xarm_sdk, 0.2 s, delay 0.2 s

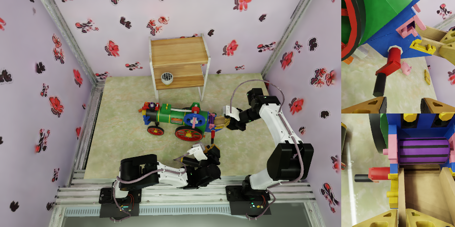R 288 -216 170, 8 59 -80, 99 -17 -2, 5. L 189 -136 134, 90 -38 -20, -10 -64 76, 31. Camera -129 44 961, 53 1 -85, -1 -100 -2
right.set_servo_cartesian([288.2, -216.1, 170.1, -178.3, -36.8, 79.2])
right.set_gripper_position(48)
left.set_servo_cartesian([189.3, -136.2, 134.3, 104.8, -38.1, 57.6])
left.set_gripper_position(280)

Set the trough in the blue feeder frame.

right.set_servo_cartesian([285.1, -218.2, 175.5, -177.9, -36.8, 78.9])
right.set_gripper_position(168)
left.set_servo_cartesian([189.1, -136.3, 134.4, 104.8, -38.1, 57.5])
left.set_gripper_position(277)
